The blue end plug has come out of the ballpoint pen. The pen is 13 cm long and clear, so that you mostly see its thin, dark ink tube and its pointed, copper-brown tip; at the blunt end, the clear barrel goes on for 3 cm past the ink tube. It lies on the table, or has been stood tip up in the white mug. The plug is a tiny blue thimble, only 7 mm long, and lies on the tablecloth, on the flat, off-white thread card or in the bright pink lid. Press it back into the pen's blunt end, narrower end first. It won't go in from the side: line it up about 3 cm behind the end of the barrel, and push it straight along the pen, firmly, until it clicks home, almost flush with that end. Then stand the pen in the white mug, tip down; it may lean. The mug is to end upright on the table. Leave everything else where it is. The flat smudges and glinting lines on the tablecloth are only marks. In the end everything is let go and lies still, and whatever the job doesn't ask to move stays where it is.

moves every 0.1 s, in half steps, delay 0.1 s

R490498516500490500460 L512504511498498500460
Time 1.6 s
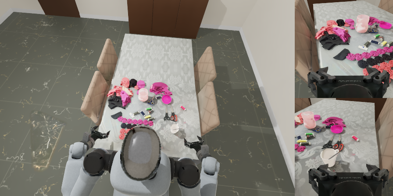C558 R592793348486558580598499518102e573753205 L427794364532559575592499461102e408745219

R480496529498482498460 L523510521496498501460
R470492547497472496460 L543510534496498499460e459522540
R463490556497464496460e638492560 L550514539494496499460e451528553
R464490558497462494467e651478572 L558514538492496499460
R469496553495462491479 L556514543492496499464
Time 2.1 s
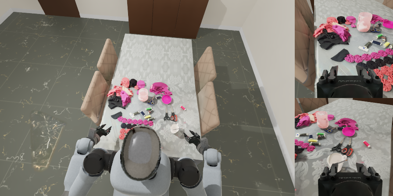C558 R585791358470560574592497539043e593753214 L434798372528562573594497466043e400749228

R472496544492464487492 L556516541490498501479e373468615
R477496540492466485500 L554520537488498504491e389476631
R480496529491468481500e609432584 L550520538488496504500
R487500520491472477500e602414583 L550520539486496504500
R491504509488474471500 L550520541482496504500e451498666
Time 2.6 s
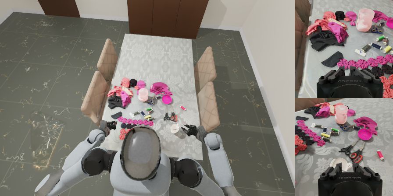C558 R578790367458569559575490565029e623743235 L447802382524569568596495471014e377747258

R493504505488476471500 L547518544483496506500e471502670
R494500503490476471500 L540516543483494506500
R496500499490476469500e556382583 L540516539481494507500
R496500499490478469500e549354594 L540512541481494507500e523508638
R499502496489478467500 L536512539481494507500e530504627
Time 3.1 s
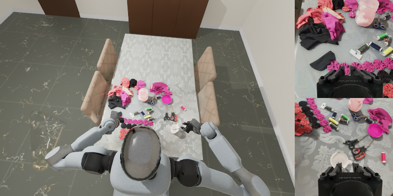C558 R577791368467584543556481580029e639718256 L459806391518582555597494478014e374751296

R501504494489478467500 L532514538481494509500
R505504493489476465500e484334617 L533516536479494507500
R499508492487476467500 L533516534479494507500e547500594
R495506495490476469500 L526518539481494509500e547494590
R497508496490476469500e444400607 L527524535481494507500
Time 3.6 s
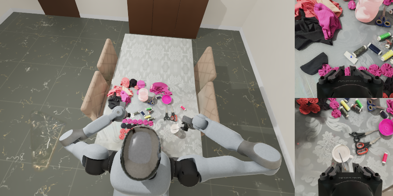C558 R577791367485594530534476591029e638679284 L469810399510591539599496484014e385753323

R497510496490478469500e430400609 L527528535479494507500
R502518500490478471500 L520536529483494506500e543486563
R502524500491482477500 L510538525487494506500e527480547
R502522502491486481500e436456578 L504538514488496504500
R500522502494490489500e440460563 L503526510494498501500
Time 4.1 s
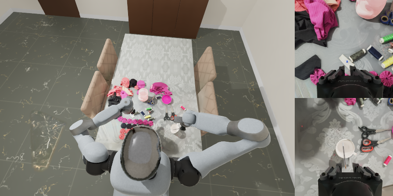C558 R576795367503598520512479597029e625662307 L474817406504597525599499489014e396751338

R505522505497494492500 L499520504e496476517
R506524499497496496500 L500516502e491466521
R502518502e462480532 L494510503
R502514502500498498500e452470533 L496510503498498502500
R508510503499498494500 L496508503e494472517
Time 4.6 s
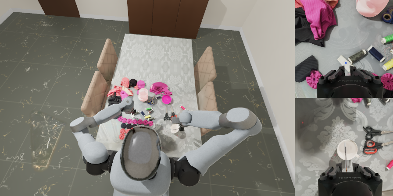C558 R576800367506598519506481598029e614656318 L475821407504597523599499489014e396747342

R506512501497498496500 L498508502e493462521
R502512502e457482528 L492506503
R502510502500498498500e448474530 L494508501
R508504503 L498506500e497480510
R504502501 Le497480510
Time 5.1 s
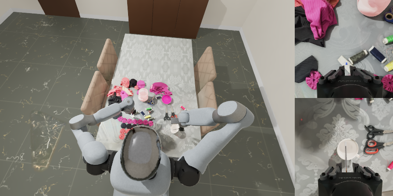C558 R576803367508598518504482598029e605652324 L475823407503597523599499490014e395743344

L494500501
hold
hold
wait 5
R500504500 L500502502
R502508500 L500506502498502500500
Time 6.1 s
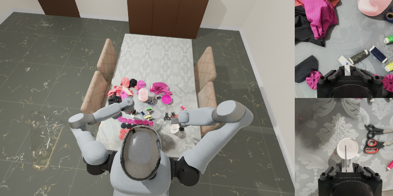C558 R577803368508598518504482598029e604651325 L475823407503597523599499490014e395740346

R502512500e469492521 L501508504e498472514
R500508500e459484522 L503506504e497462519
R506508499 L497504505502502502500
R504508501 L496506503
R504512501 L500508500500502500500e500474512
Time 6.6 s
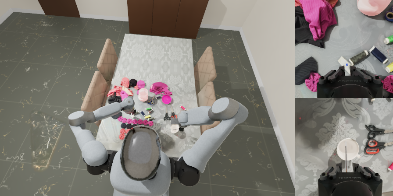C558 R577805368508598518504482598029e599650328 L475824408503597523599499489014e395736348

R502508502e474494516 L500506500e498466516
R502508500e468492517 L495504505
R506508501 L499508504500502500500
R504510501 L500510502
R502508502 L500506500e504476512
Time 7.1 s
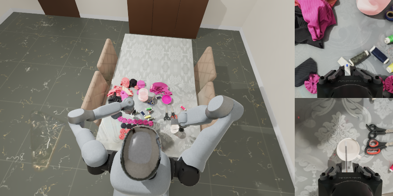C558 R577807368508598518504482598029e595650331 L475826408504597523599499487014e394731350

R502508502 L502508498e504472516
R502510502e488504512 L499504504
R500512502e486504514 L500508502
R502508500 L502506502
R502504500 L504508499
